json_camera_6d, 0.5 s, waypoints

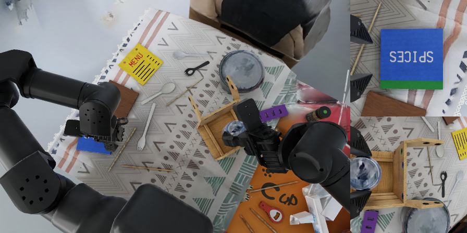R 195 44 860, -15 -11 98, 88 -47 9, 64. L -218 75 990, 0 22 98, 14 -97 22, 55. Camera 1035, 0 -21 -98
{"right": {"position": [0.195, 0.044, 0.860], "rotation": [-0.447, -0.878, -0.170, 0.881, -0.465, 0.086], "gripper": 0.064}, "left": {"position": [-0.218, 0.075, 0.990], "rotation": [-0.989, -0.142, 0.027, 0.145, -0.965, 0.218], "gripper": 0.055}}

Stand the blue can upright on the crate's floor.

{"right": {"position": [0.193, 0.066, 0.931], "rotation": [-0.450, -0.877, -0.171, 0.877, -0.470, 0.100], "gripper": 0.023}, "left": {"position": [-0.218, 0.076, 0.990], "rotation": [-0.990, -0.141, 0.028, 0.144, -0.965, 0.219], "gripper": 0.056}}
